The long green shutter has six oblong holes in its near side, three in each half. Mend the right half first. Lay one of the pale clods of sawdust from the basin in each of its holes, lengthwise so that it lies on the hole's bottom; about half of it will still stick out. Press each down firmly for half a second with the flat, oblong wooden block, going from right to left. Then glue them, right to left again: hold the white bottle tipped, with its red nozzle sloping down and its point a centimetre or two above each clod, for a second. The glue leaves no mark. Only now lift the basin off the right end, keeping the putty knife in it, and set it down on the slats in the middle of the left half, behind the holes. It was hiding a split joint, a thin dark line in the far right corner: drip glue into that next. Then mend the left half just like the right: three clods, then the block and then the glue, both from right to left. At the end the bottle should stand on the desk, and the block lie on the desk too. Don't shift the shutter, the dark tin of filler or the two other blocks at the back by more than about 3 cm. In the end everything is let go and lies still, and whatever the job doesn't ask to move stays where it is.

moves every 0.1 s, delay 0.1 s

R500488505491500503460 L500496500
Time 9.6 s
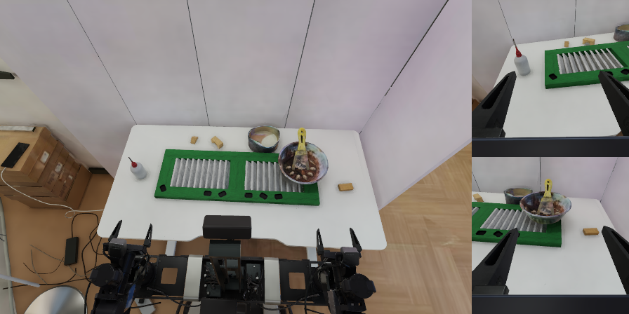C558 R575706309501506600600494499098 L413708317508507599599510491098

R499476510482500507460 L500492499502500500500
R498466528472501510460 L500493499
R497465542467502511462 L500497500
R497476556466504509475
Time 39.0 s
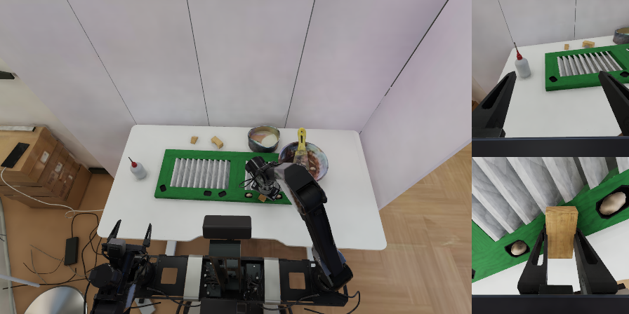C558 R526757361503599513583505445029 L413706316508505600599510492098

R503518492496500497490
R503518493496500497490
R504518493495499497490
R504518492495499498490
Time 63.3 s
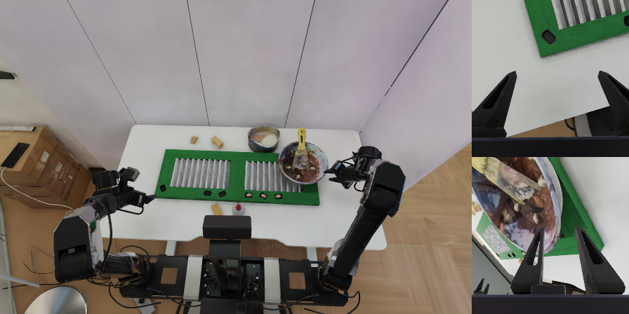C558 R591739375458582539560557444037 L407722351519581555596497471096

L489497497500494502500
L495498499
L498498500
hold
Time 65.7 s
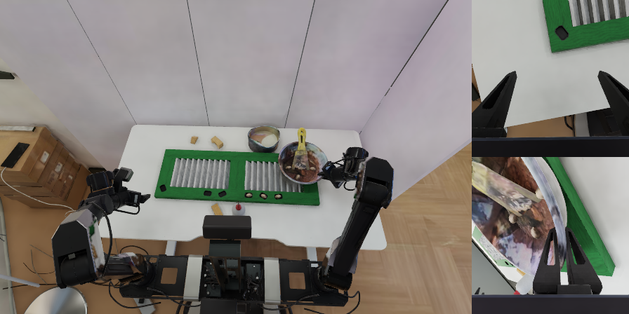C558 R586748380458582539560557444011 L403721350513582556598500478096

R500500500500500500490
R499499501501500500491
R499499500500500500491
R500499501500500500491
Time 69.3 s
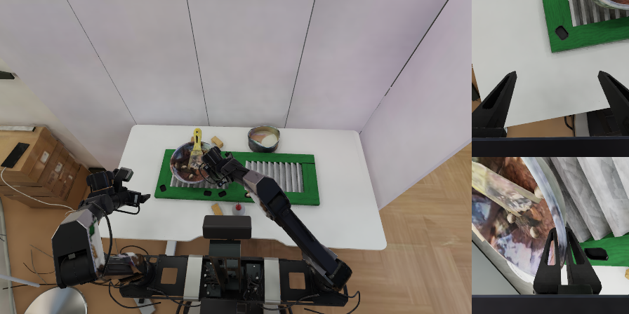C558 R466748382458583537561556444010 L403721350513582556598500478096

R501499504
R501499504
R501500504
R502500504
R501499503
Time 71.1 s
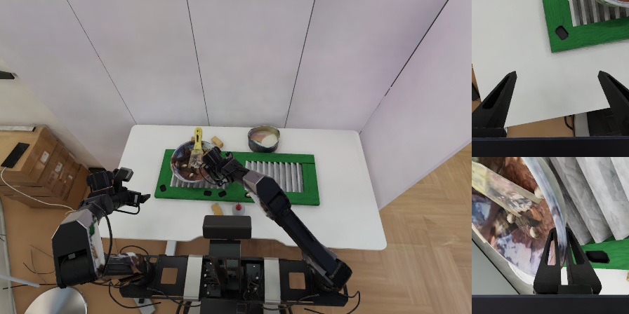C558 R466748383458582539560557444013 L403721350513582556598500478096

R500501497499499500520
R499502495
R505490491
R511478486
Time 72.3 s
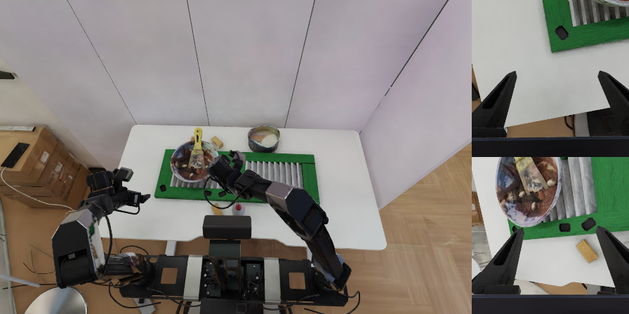C558 R483714363471572563586548485085 L403721350513582556598500478096

R531525448524482479500
R530544451522484480500
R526553458518486482500
R523555464514488485500
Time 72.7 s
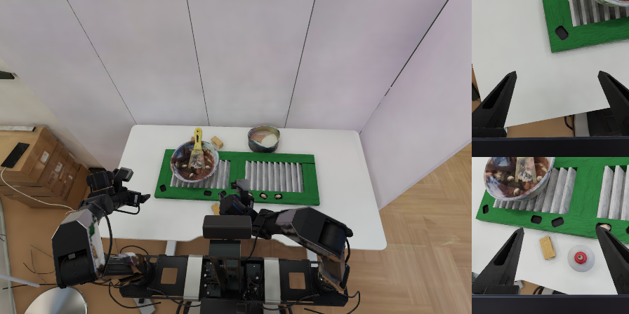C558 R493721346472554579596522519085 L403721350513582556598500478096

R518549474510491488500
R515543479507494490500
R510530486505496493500
R507522489503496495500
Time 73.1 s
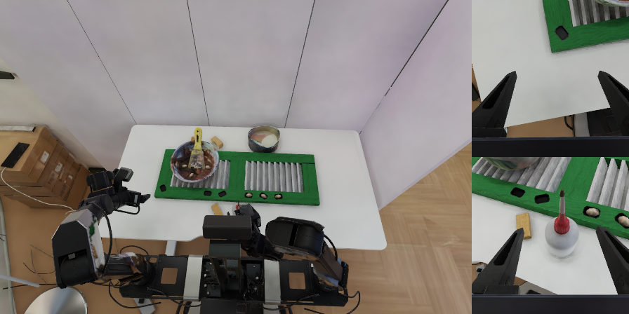C558 R499737337470546584595505531085 L403721350513582556598500478096

R504512494502498497500
R502506497
R501502498
hold
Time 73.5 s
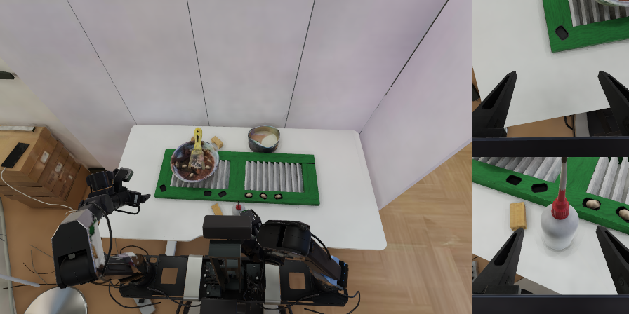C558 R500742335470545584594501534085 L403721350513582556598500478096

hold
hold
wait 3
R497512509
R495524517
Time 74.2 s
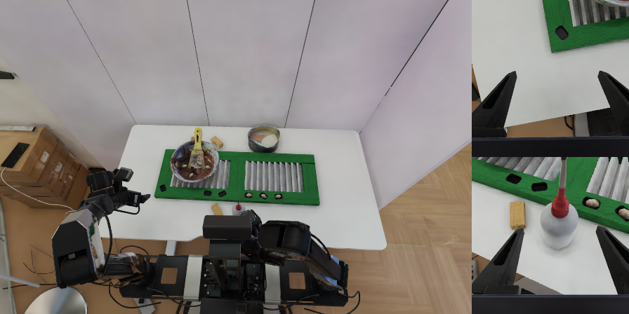C558 R500742335469544584594501534085 L403721350513582556598500478096

R495534523
R494534525
R494525521
R497518515
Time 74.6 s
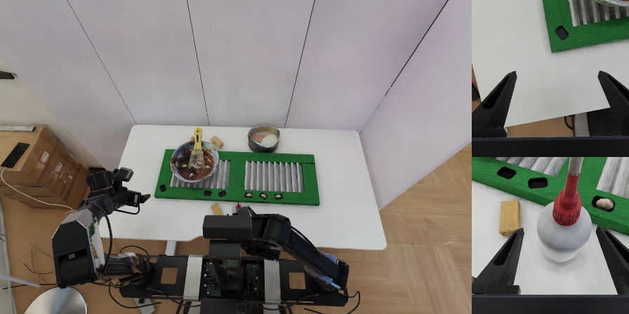C558 R497753343469545584594500535085 L403721350513582556598500478096

R498508508499500500460
R499502504499500501460
R499500502500500501460
R499500501500500500460
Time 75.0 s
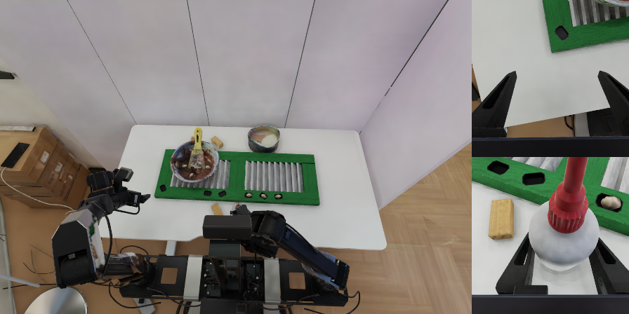C558 R497756345469546584594500535055 L403721350513582556598500478096

R500500501500501500460
R499500501500500501460
hold
hold
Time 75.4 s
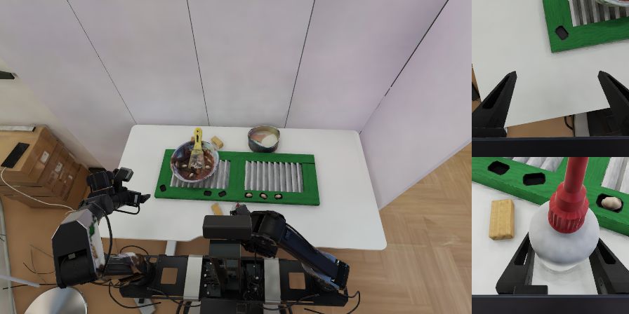C558 R497756345469545584594500535055 L403721350513582556598500478096

hold
hold
R503485502498501501490
R504470503497502502490
R514466517488507513490
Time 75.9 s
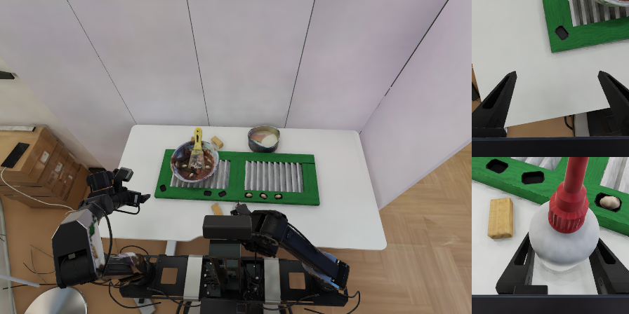C558 R498755345470548582594500534055 L403721350513582556598500478096

R523473528478511523490
R538481539472516526490
R540483541471517527490
R541483544471518527490
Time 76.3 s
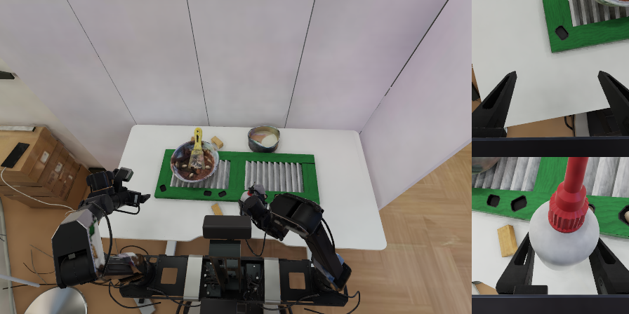C558 R507748354464565567592538513055 L403721350513582556598500478096

R540483544470518527490
R541484545470517527490
R541484545471517527490
R541486546470518527490
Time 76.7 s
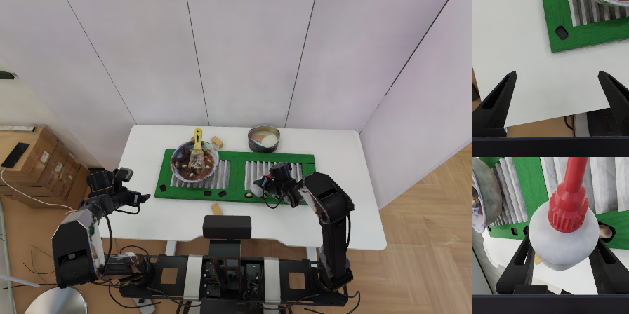C558 R520744366450574546572565475055 L403721350513582556598500478096

R541488545470517527490
R541489544469516526490
R542490544469516526490
R540490543470516526490
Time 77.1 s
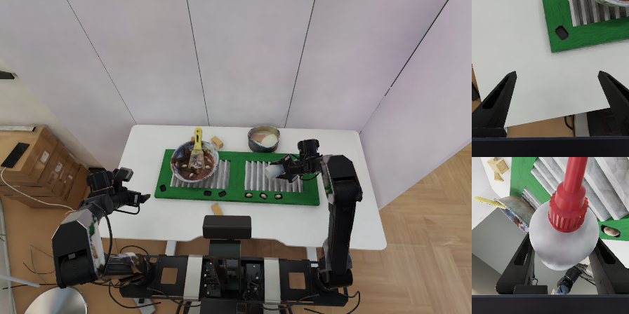C558 R535738382430566528534565432055 L403721350513582556598500478096

R539491541471515525490
R531496533477512520490
R524501527483509516490
R512508514491505509490
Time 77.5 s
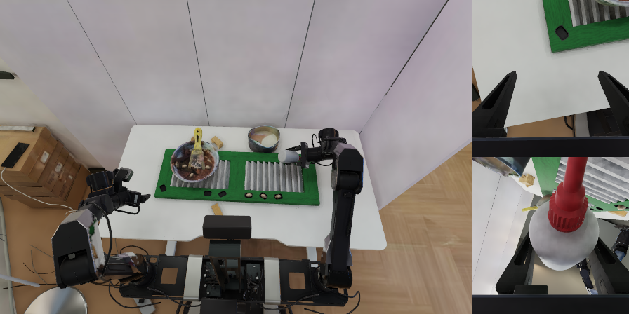C558 R550736396415548520498536407055 L403721350513582556598500478096

R504515506497501503490
R499508500
R498501500
R498496500
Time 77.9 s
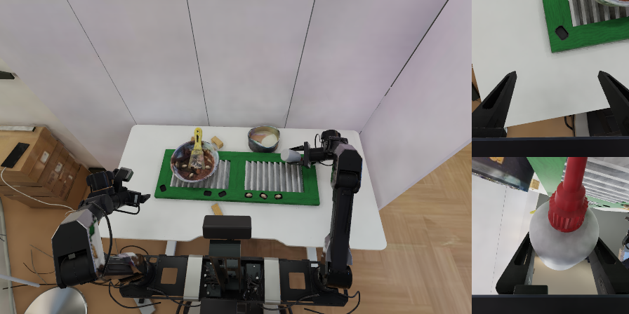C558 R553740400412543520492527404055 L403721350513582556598500478096

R498496500
R498496500
R498495500
R499497500
R499498500
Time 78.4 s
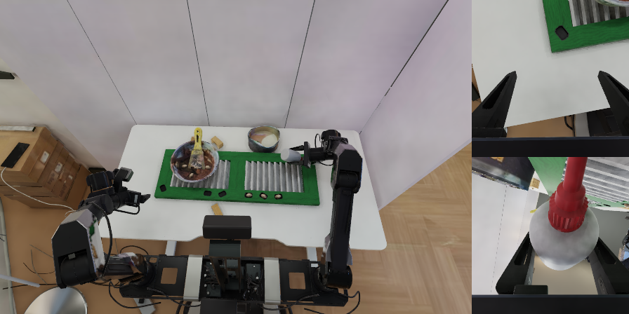C558 R553740400412543520492527404055 L403721350513582556598500478096

hold
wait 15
R496491500503499496490
R493481500506498493490
R480485500514495482490
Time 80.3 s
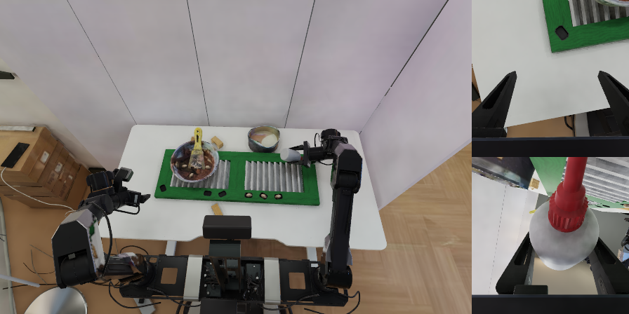C558 R553739400412544520492528404055 L403721350513582556598500478096

R470497499520492473490
R460503496523489469490
R458506496523489467490
R458505496524489467490
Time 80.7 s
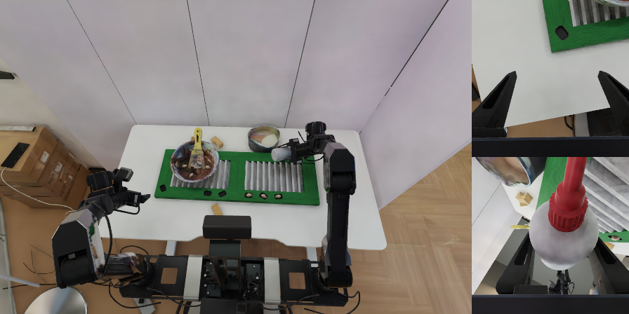C558 R542737400434570528520552417055 L403721350513582556598500478096

R457504496524488467490
R458504496524488467490
R458505497524488467490
R457505497524489467490
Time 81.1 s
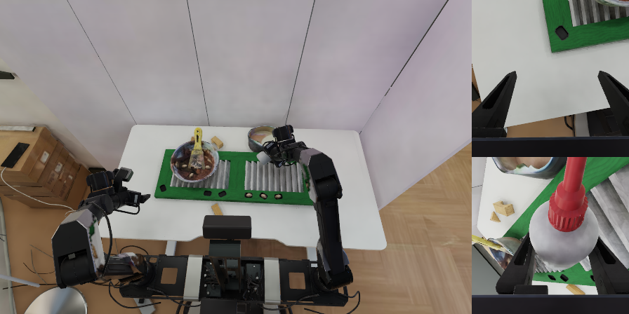C558 R527739401468582547560556443055 L403721350513582556598500478096

R457506497524489467490
R456508496524488467490
R458510496524489467490
R461510496522490470490
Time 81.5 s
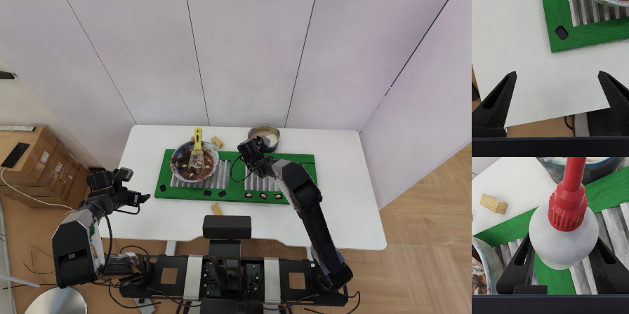C558 R513739401495572569588536468055 L403721350513582556598500478096

R463510497520491472490
R474517498515494480490
R482523499510497488490
R495524500504500494490
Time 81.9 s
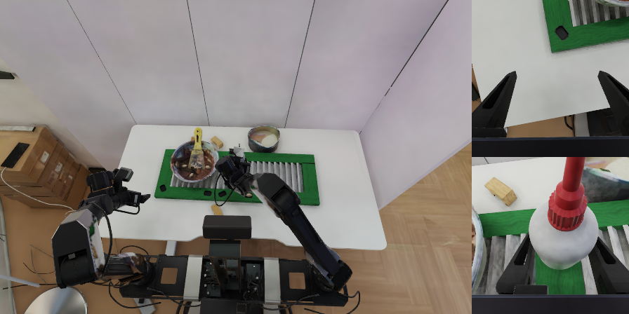C558 R498744400509548587599503488055 L403721350513582556598500478096

R501522500
R502510501
R502502502
R503501502
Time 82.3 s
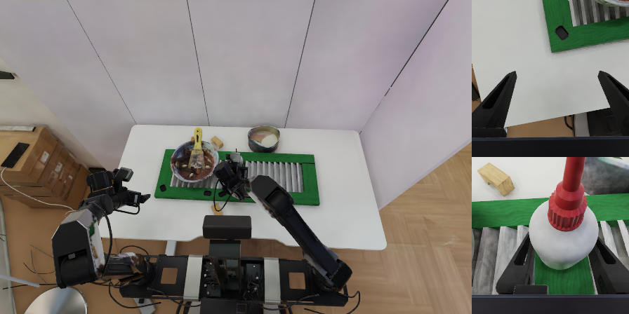C558 R497750400510546588599500489055 L403721350513582556598500478096

R503501501
R503501501
R502501501
R502501501
R502501501
hold
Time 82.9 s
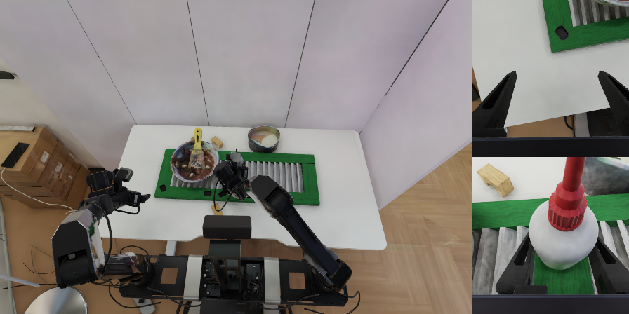C558 R497750400511546588599500488055 L403721350513582556598500478096

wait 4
R500500500500500500532 L509503512496503500460
R500500500500500500532 L518506525492506500460
R500500500500499500526 L533512540487512501460
R499500499500499500507 L542517547483514503464
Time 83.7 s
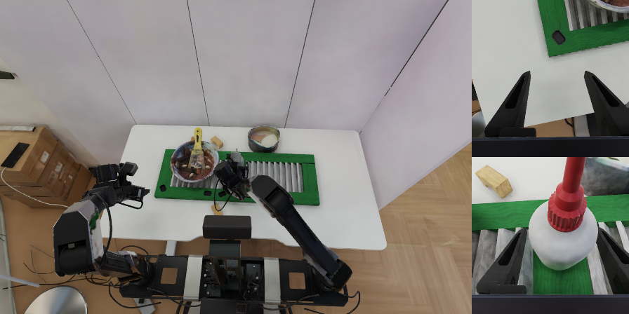C558 R498750400511545588599500488081 L407722356514585550597499474058

R499489488 L549521549483515504476
R497478478 L552524547484515505490
R503463464499500500500 L554527540485515507500
R510457454498499501500 L554529536486514508500
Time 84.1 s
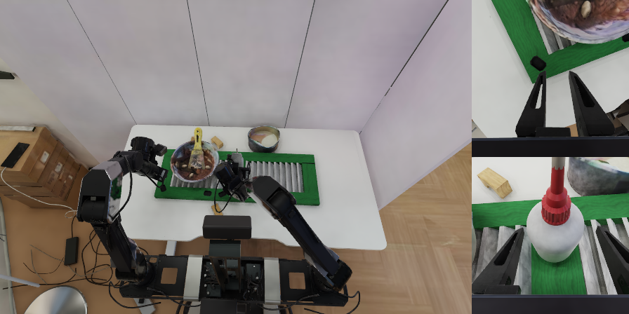C558 R499745395512546588599500487085 L424729373515595527590498457028

R532467455495499501513 L548526527489512507500
R549479459493499501513 L541523522492510506500
R560488463491500500507 L529517513494507505500
R563491465491501500500 L521512509496505503500
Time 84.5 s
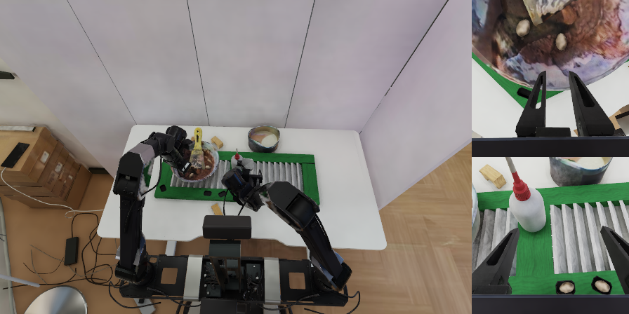C558 R511733378510552585599500489096 L441738383509599511583499445028

R564490467492501501500 L511507504498503502500
R564488468492501501500 L505504502
R565489470492501501500 L502502499
R565489471492501501500
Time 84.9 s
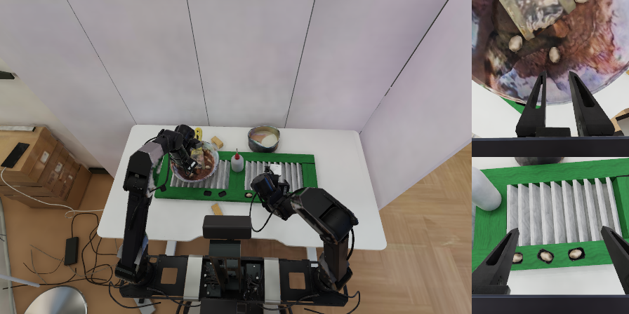C558 R535730366509562578599500488097 L444740385507599509582500442028

R567490472492501501500
R567489473492502501500
R568489475492503501500
R568489477493503501500
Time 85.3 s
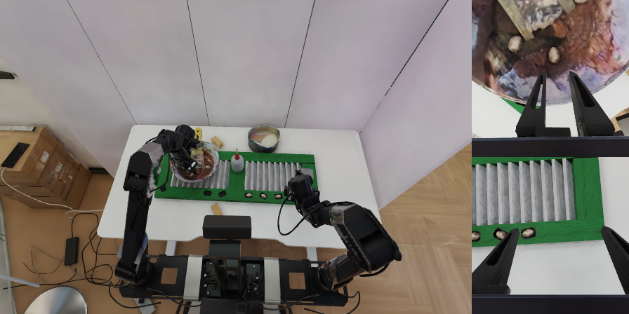C558 R560726355508572569599500489097 L445740385507599509581500442028

R568489479493504501500
R566490481493504502500
R557490486495504502500
R549491489496505501500
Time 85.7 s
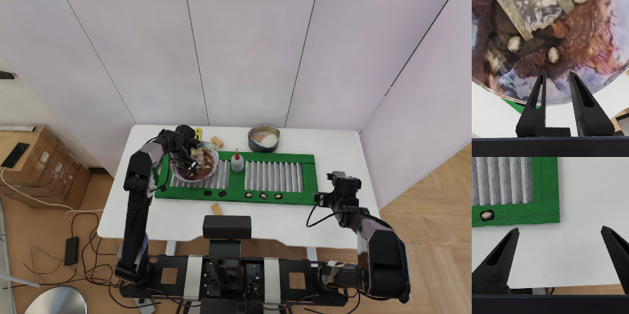C558 R584723346506579561599500490097 L445740385507599509581500442028

R534495492497503500500
R524496495498502500500
R511500497
R504500500
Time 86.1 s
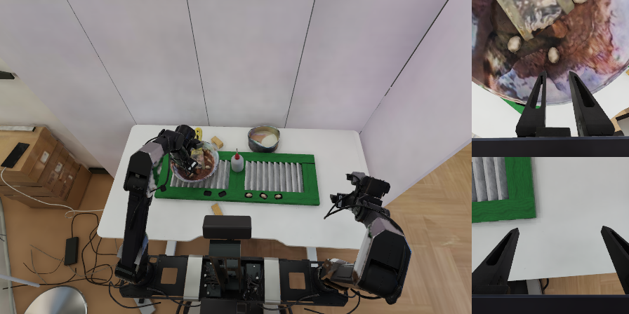C558 R597721343508581557599499487097 L445740385507599509581500442028

hold
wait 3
L499513501496495502500
L499526502492491505500
L499536501492493504500
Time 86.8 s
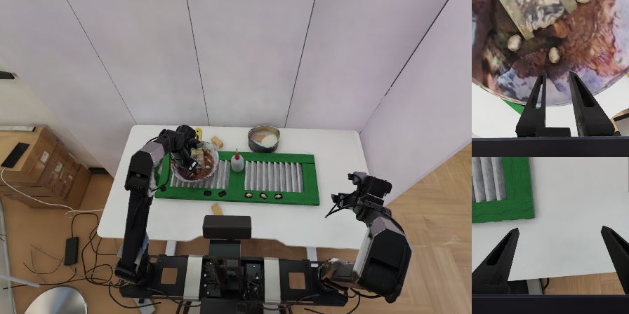C558 R597721343508582557599500486097 L444742385504600506584500446028

L500537501495496503500
L500527501498498501500
L500519500
L500510499499500500482
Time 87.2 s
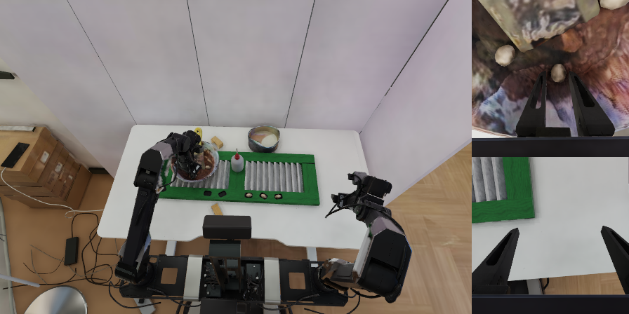C558 R597721343508582557599500486097 L444754386500600501587500450028

L500504499499499500482
L500501500500499500490
hold
hold
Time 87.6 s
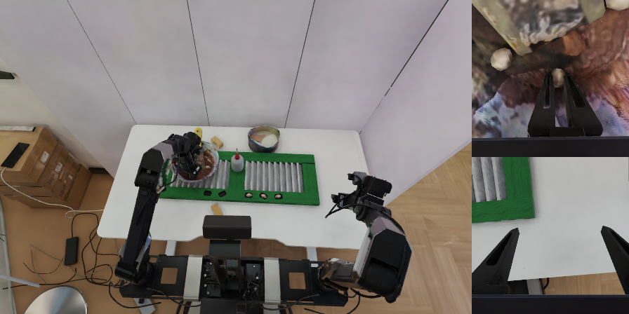C558 R597721343508582557599500486097 L444756386500600500587500451014

hold
L500500500500500500505
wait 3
L500484500
L500467500
L508448497501504499500
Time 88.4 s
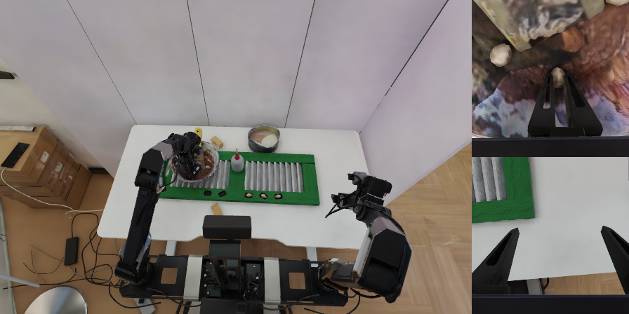C558 R597721343508582557599500486097 L444753385500600498587499451014

L516437494502507499500
L536452483502516499500
L552472475502524499500
L559501466500527500500
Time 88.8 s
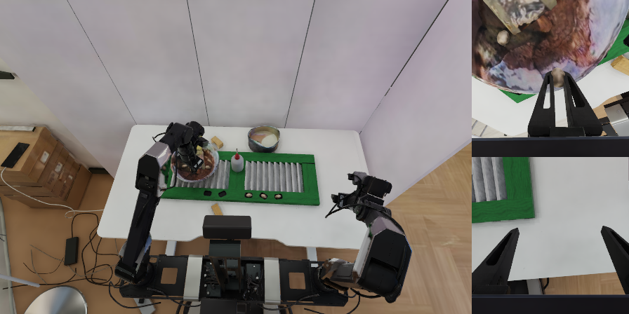C558 R597721343508582557599500486097 L453734381500600501579500439014

L558520466500526500500
L549535468499523501500
L543542472499520501500
L526544481499513501500
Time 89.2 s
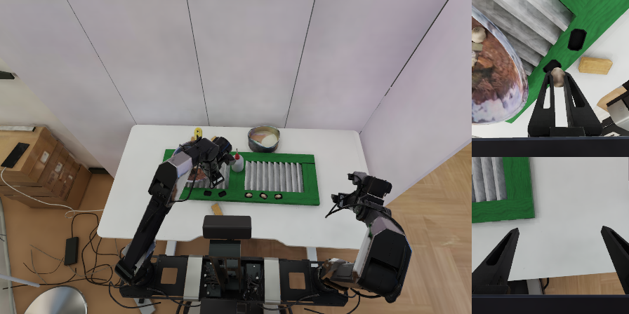C558 R597721343508582557599500486097 L475742368501600501554500416014

L513543488498507501500
L502532495
L499524498
L498512499
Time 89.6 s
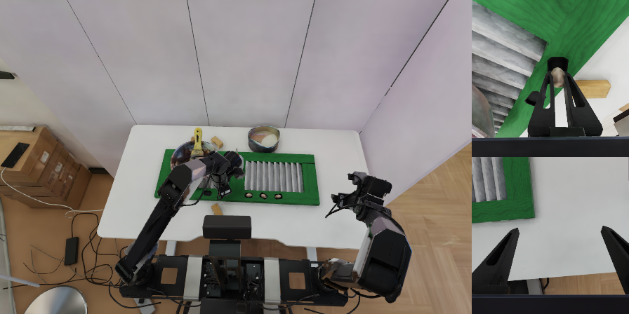C558 R597721343508582557599500486097 L480756365501600500546500411014

L499504500
hold
hold
hold
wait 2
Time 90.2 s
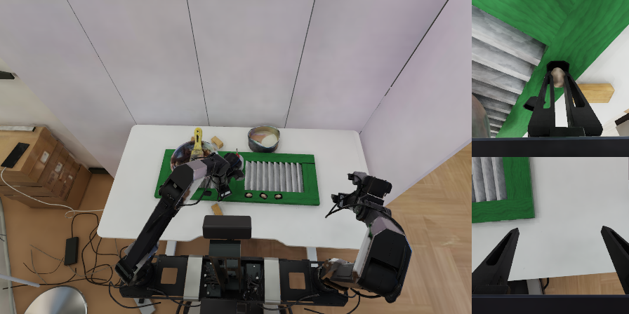C558 R597721343508582557599500486097 L480758364500600500546500411014

hold
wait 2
L500500500500500500514
L500500500500500500514
L500500500500500500509
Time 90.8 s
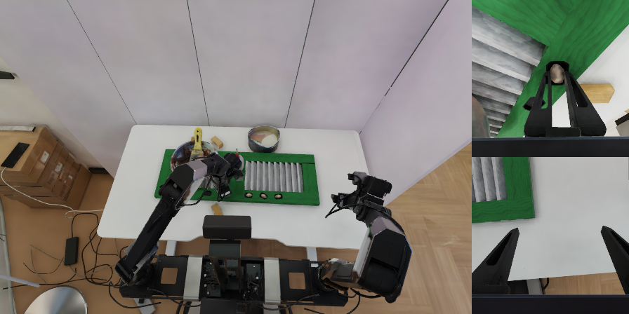C558 R597721343508582557599500486097 L480758364500600500545500411022

hold
L499484500
L499469500
L491452509502501500500
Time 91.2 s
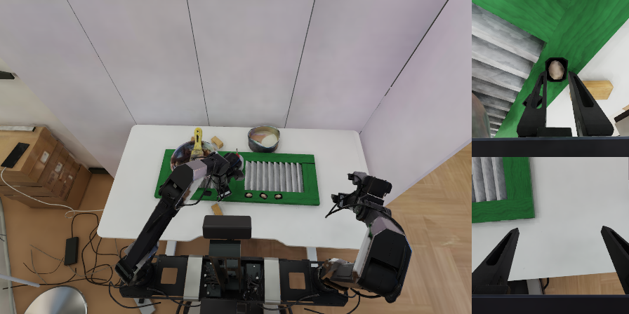C558 R597721343508582557599500486097 L479756363499600498545499411026

L481442518503502499500
L464450530504502499500
L452461537505502500500
L444477540505502501500
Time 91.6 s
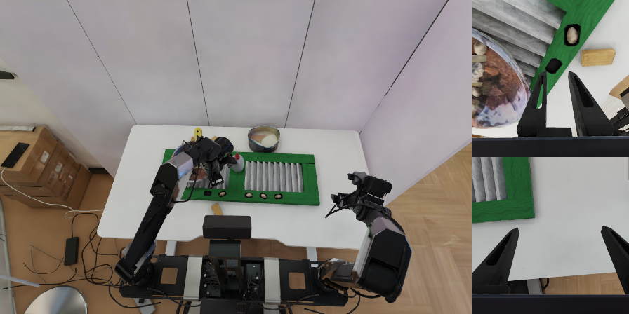C558 R597721343508582557599500486097 L473738369500600500540500408026

L443486541504502502500
L444499539503502502500
L446510538504502501500
L455517530503501501500
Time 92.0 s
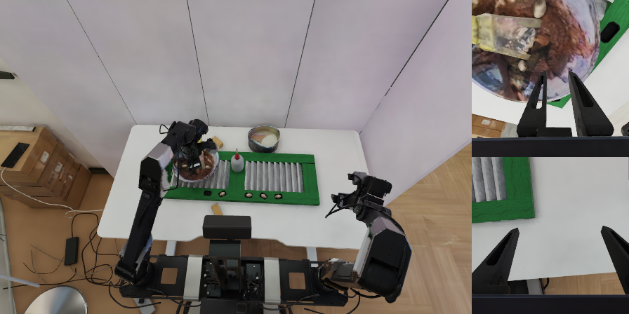C558 R597721343508582557599500486097 L450733387499600507533507406026

L462519523502501502500
L475516515
L483512510
L491506506
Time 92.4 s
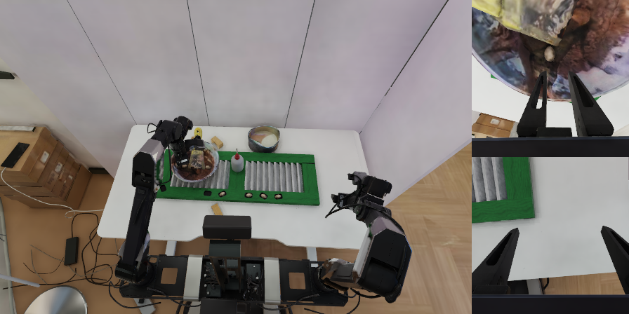C558 R597721343508582557599500486097 L438738395498600510531510405026

L495502503
L499499501
L499499501
hold
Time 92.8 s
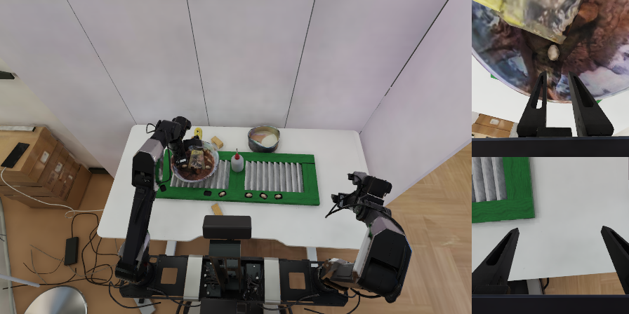C558 R597721343508582557599500486097 L436740396497600509531510405026

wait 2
L498512503
L497526504
L496534502
L496537501498499500500
L498529500
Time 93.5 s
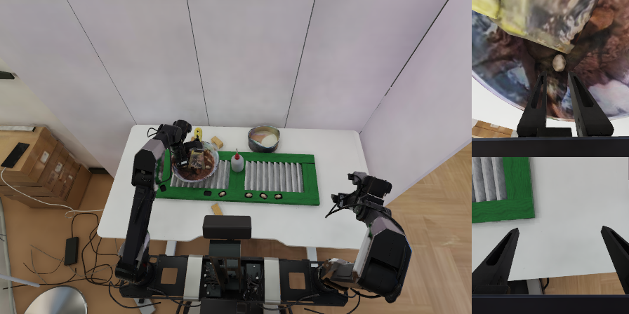C558 R597721343508582557599500486097 L436749398498599511531511406026

L498521499
L499510499500499500483
L499504500500499500483
L500501499499500500490
